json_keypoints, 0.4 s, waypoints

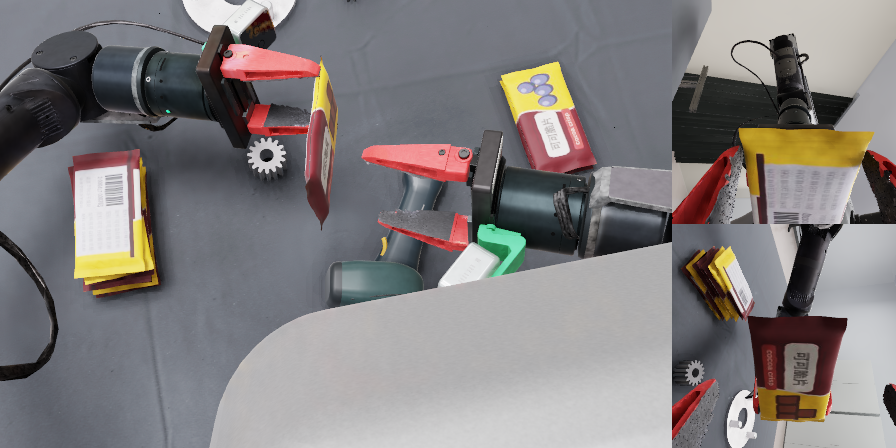R 333 -27 238, 42 88 -23, 27 12 96, 87. L 433 15 205, -40 -89 22, 27 12 96, 65. Camera 156 57 785, 27 -6 -96, -22 -98 0
{"right": {"points": [282.2, -131.9, 266.0, 318.8, -33.3, 187.3, 347.5, -20.3, 289.6]}, "left": {"points": [480.8, 122.3, 178.6, 444.8, 20.3, 246.0, 421.8, 10.3, 164.2]}}

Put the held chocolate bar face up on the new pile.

{"right": {"points": [296.3, -88.6, 258.1, 332.7, 9.5, 178.3, 362.0, 23.0, 281.4]}, "left": {"points": [480.8, 122.3, 178.8, 439.3, 18.1, 226.8, 427.3, 12.7, 184.2]}}
